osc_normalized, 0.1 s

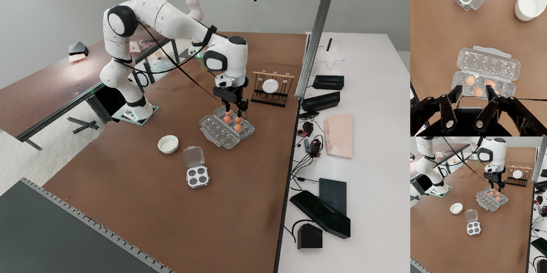R 669 57 150, -2 0 -100, -96 28 1, 62. Camera 867 -589 752, -35 56 -76, 90 42 -11

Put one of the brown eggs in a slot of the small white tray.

[0.007, 0.005, -0.066, -0.001, 0.000, -0.030, -0.77]
